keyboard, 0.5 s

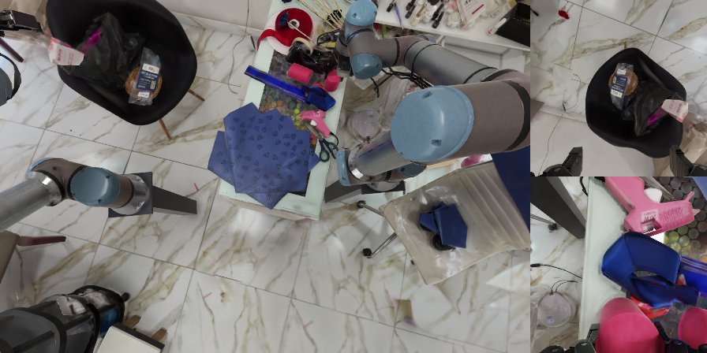R 254 936 560, 0 100 0, -99 0 17, 55. L -607 584 480, -5 87 48, -100 0 -9, 88. Camera 1014, -1 98 18, 100 1 0

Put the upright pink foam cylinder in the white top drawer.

R> r26 x40
